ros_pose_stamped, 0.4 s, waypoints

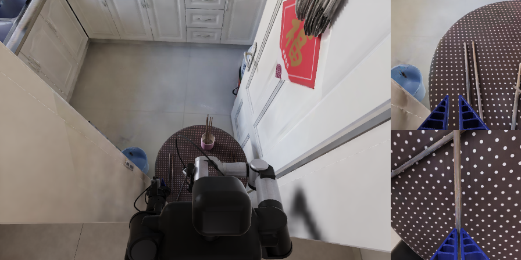R 199 36 52, -15 14 -98, 65 -73 -20, 6. L 244 235 131, 82 0 -58, 0 -100 0, 13. Camera 37 37 1314, 39 0 -92, -2 -100 -1
right_pose: {position: {x: 0.1990, y: 0.0364, z: 0.0522}, orientation: {x: -0.930, y: -0.353, z: 0.044, w: 0.092}}
right_gripper: {position: 0.0058}
left_pose: {position: {x: 0.2439, y: 0.2353, z: 0.1309}, orientation: {x: -0.888, y: 0.000, z: -0.460, w: 0.002}}
left_gripper: {position: 0.0132}

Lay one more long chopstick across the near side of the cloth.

right_pose: {position: {x: 0.1887, y: 0.0189, z: 0.0501}, orientation: {x: -0.871, y: -0.479, z: 0.057, w: 0.091}}
right_gripper: {position: 0.0000}
left_pose: {position: {x: 0.2440, y: 0.2355, z: 0.1311}, orientation: {x: -0.888, y: 0.000, z: -0.461, w: 0.002}}
left_gripper: {position: 0.0128}
